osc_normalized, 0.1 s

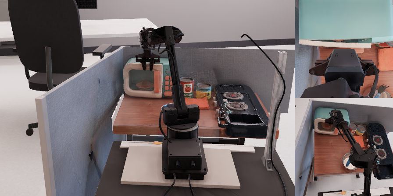R 467 120 147, 35 -2 -94, -7 -100 0, 16. Camera -999 53 566, 93 4 -36, 5 -100 0

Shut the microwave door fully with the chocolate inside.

[0.019, -0.001, 0.002, 0.004, -0.009, 0.026, 0.38]
